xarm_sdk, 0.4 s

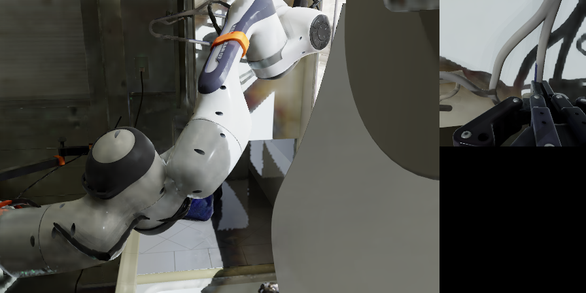R 604 405 707, -24 97 9, -20 4 -98, 6. Camera 291 -663 693, 23 92 -30, 97 -25 0
arm.set_servo_cartesian([604.5, 405.4, 706.7, -85.0, 10.7, 15.0])
arm.set_gripper_position(60)

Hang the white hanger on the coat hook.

arm.set_servo_cartesian([620.3, 409.7, 688.0, -86.1, 10.3, 14.7])
arm.set_gripper_position(3)
